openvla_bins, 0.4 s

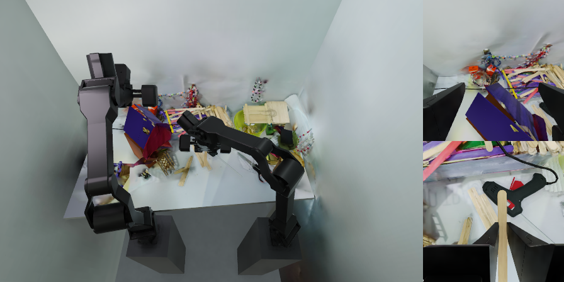R -23 26 900, -1 19 98, 100 4 0, 7. L -249 -148 729, 2 -25 97, 100 2 -2, 86. Camera 863, 2 -56 -83

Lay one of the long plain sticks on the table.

150 187 120 123 128 125 5 128 128 128 128 128 128 255
